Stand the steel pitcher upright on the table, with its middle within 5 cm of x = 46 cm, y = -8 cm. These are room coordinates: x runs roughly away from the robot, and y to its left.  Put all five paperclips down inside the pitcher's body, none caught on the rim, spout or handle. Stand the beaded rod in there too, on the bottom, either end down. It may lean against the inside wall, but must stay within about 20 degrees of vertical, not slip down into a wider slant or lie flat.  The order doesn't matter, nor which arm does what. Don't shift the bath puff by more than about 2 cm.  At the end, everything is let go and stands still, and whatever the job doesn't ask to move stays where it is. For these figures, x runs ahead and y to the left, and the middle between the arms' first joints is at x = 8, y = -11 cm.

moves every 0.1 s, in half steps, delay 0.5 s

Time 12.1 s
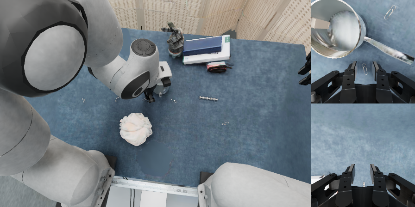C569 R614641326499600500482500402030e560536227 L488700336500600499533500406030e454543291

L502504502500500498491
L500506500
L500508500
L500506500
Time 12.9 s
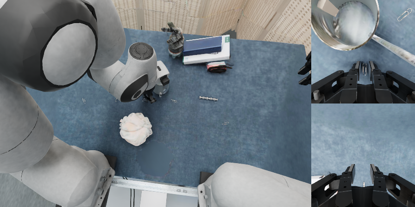C569 R614641326499600500482500402030e560536227 L487703335500600500549500413017e455544293

L500498500500500500482
L500500500500500500482
L500500500500500500486
L500502500500500500493
L500468500500500500493
L500434500500500500493
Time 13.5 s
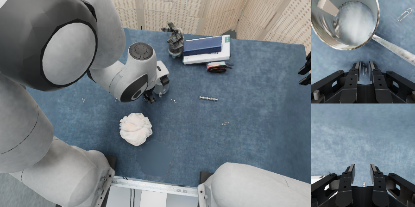C569 R614641326499600500482500402030e560536227 L487703335500600500549500413013e455544293

L504398504
L509394507
L531416527
L549436545
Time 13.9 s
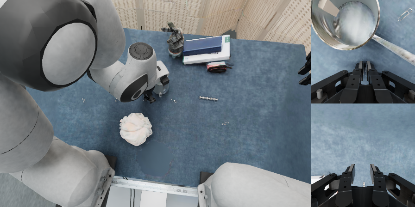C569 R614641326499600500482500402030e560536227 L487703336500600500549500413007e454543291

L549472545
L533496528
L520510516
L518504516
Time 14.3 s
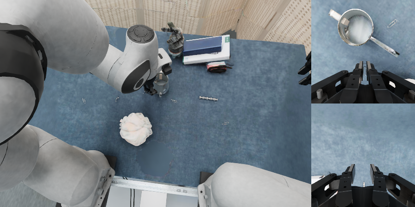C569 R614641326499600500482500402030e560536227 L489684338500600501549501413007e447537276

L516500516
L511502511
L511502509
L511500509
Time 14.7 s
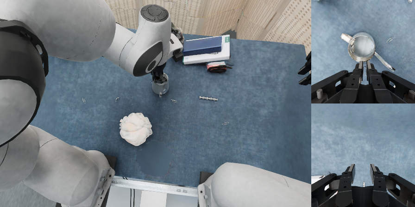C569 R614641326499600500482500402030e560536227 L498679345500600500549500413007e448537277

L513500509
L511502509
L507500505
hold
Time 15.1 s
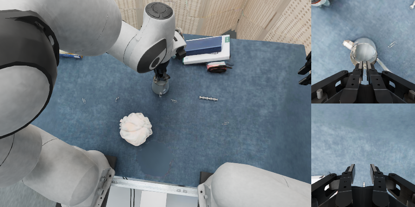C569 R614641326499600500482500402030e560536227 L500679348500600500549500413007e449538279

hold
hold
L500516498
L502532500
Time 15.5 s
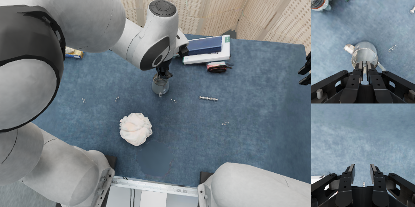C569 R614641326499600500482500402030e560536227 L502679350500600500549500413007e450538281

L502546500500502500493
L504544504
L502530504
L500524504
L500516502
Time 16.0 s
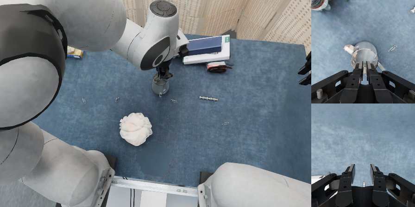C569 R614641326499600500482500402030e560536227 L502682349500600500549500413007e451539283

L500512502
L500506502
hold
L500502502500500502514
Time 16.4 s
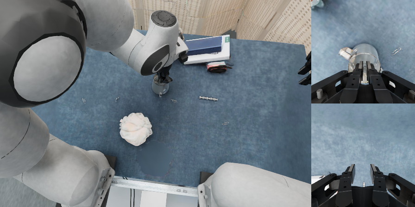C569 R614641326499600500482500402030e560536227 L503688350500600500549500413007e454542288

L500500502500500502505
L502470500
L500440500
L524422483500502500500
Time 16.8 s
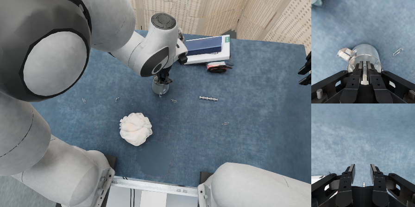C569 R614641326499600500482500402030e560536227 L503690350500600500549500413007e455542290

L548430464498504498500
L565478454498506498500
L562508461
L554522466500504500500
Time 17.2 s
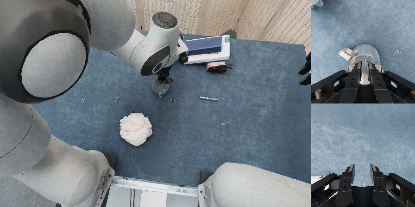C569 R614641326499600500482500402030e560536227 L503685350499600500549501413011e454541287

L559522467500506500518
L560520465500506500518
L559524467500504500515
L534518482500502500506
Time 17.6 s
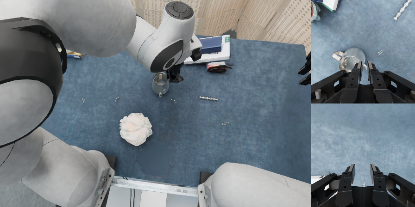C569 R614641326499600500482500402030e560536227 L513677343500600500546500411011e452538279

L534516482500504500500
L544518477
L564526462500504500500
L541518475
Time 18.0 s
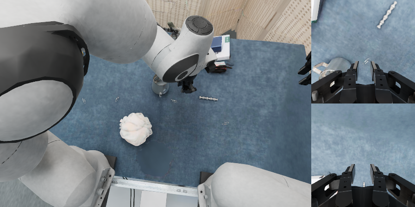C569 R614641326499600500482500402030e560536227 L526682335499600499542500409030e457541282

L532514484500504500500
L540516479
L562526463500506500500
L543518475
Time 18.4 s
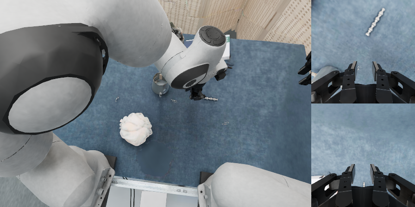C569 R614641326499600500482500402030e560536227 L533685330499600499540500408030e461543285

L534514484500502500500
L538516482502504500500
L562526461500506500500
L543520473
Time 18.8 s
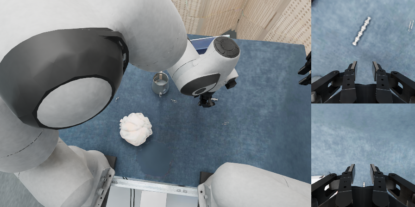C569 R614641326499600500482500402030e560536227 L544689323499600499536500407030e468546287

L535516486500502500500
L538516484502504500500
L556524465
L541518473500502500500
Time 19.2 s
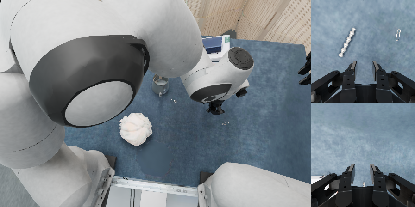C569 R614641326499600500482500402030e560536227 L553693317499600500533500406030e473550289

L525512491500502500500
L521508494
L528514483500504500500
L526512483
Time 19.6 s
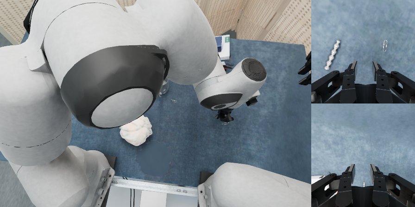C569 R614641326499600500482500402030e560536227 L562696312500600500531500405030e479554290

L517508494
L512506497
L511506493500502500500
L513506492
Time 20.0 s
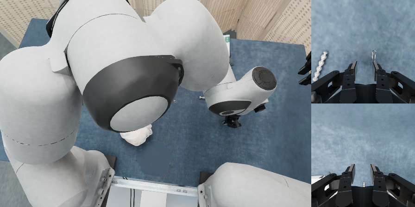C569 R614641326499600500482500402030e560536227 L568699309500600500529500404030e484557289

L513506494
L512508497
L508506497
hold
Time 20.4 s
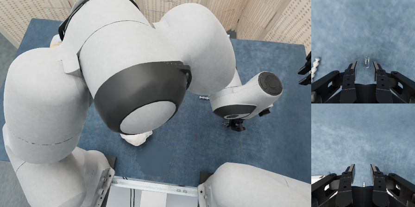C569 R614641326499600500482500402030e560536227 L570700307500600500529500404030e486559289

hold
hold
hold
hold
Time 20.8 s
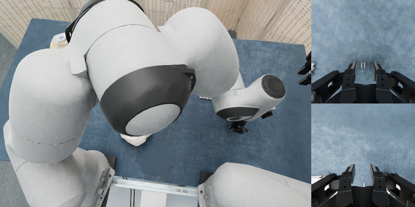C569 R614641326499600500482500402030e560536227 L573701306500600500528500404030e488560289

L500504502
L501510506500502502500
L501514506
L502512504498502500488
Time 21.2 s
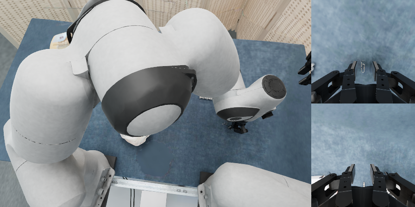C569 R614641326499600500482500402030e560536227 L573701306500600500528500404030e488561289

L502506500500500498488
L502504500500500498492
L500506498
L500506500
L502506500
L502508502
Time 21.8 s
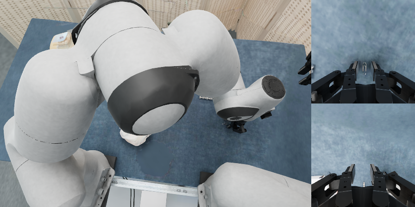C569 R614641326499600500482500402030e560536227 L573703307499600500527500404018e489562290

L500500500
hold
hold
hold
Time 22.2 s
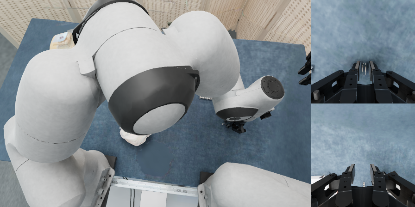C569 R614641326499600500482500402030e560536227 L573704307499600500527500404018e489562290

L500500500500500500482
L500502500500500500482
L500502498500500500486
L500504498500500500493
L483478510500500500493
L466452520500500500493
L455450525
L460472519
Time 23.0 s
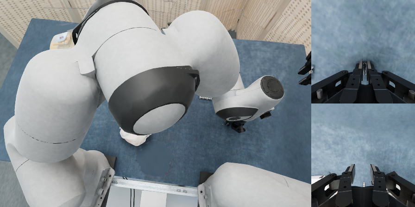C569 R614641326499600500482500402030e560536227 L573703307499600500527500404007e489561290

L473500509
L481500508
L483494510
L485492506
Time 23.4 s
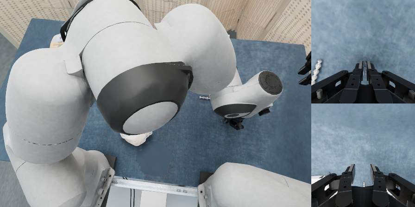C569 R614641326499600500482500402030e560536227 L567696311499600501527501404007e485558289

L488496503
L488496503
L487494506
L487494506
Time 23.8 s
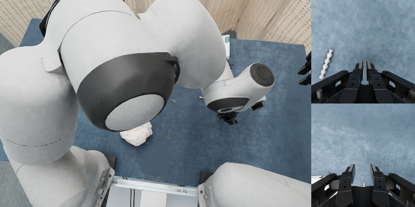C569 R614641326499600500482500402030e560536227 L563696313499600501527501404007e481555289

L492496501
hold
hold
hold
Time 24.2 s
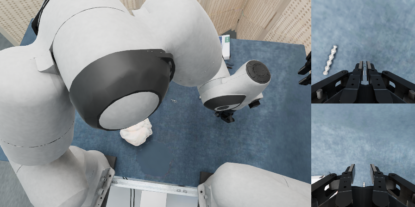C569 R614641326499600500482500402030e560536227 L560695315499600501527501404007e480554289

hold
hold
L476492515
L451484532
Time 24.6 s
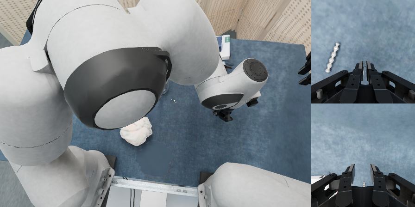C569 R614641326499600500482500402030e560536227 L559695315499600501527501404007e479553289

L453484530
L457486525
L456490521
L440484537
L455486531
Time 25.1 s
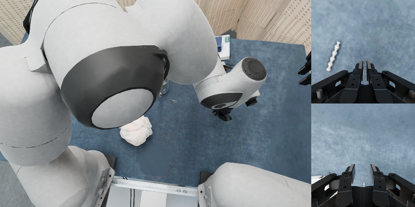C569 R614641326499600500482500402030e560536227 L555694318499600500527500404007e476552289

L462488522
L458488521
L438484537
L455486529
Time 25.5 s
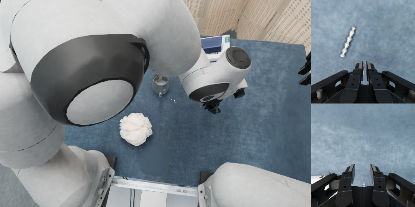C569 R614641326499600500482500402030e560536227 L546691323499600500527500404007e471548289

L464490520
L458488523
L436482540
L453486530
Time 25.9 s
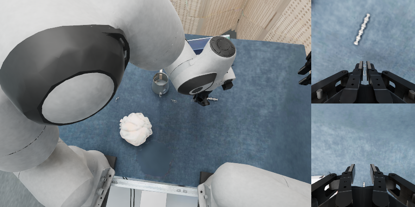C569 R614641326499600500482500402030e560536227 L534688331499600500527500404007e465545287

L464490520
L458488523498502500493
L440482537
L453486530
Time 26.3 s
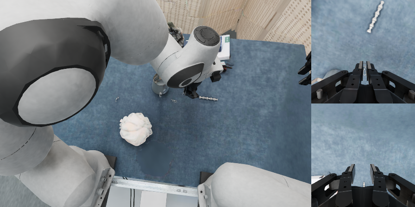C569 R614641326499600500482500402030e560536227 L526686336499600500527500404007e460543286

L472492515
L477494513
L470490520
L474492517
